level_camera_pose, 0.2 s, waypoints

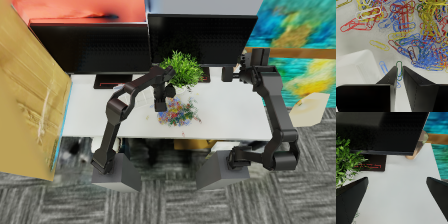R 329 617 538, -1 67 75, 100 -2 3, 86. L -36 853 512, -2 100 -2, 11 -2 -99, 7. Camera 890, 1 88 47, 100 -2 0
R582654385499567575600498503086 L491713378498600498511498401007

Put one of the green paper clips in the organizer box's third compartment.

L491707378499600498512499401003
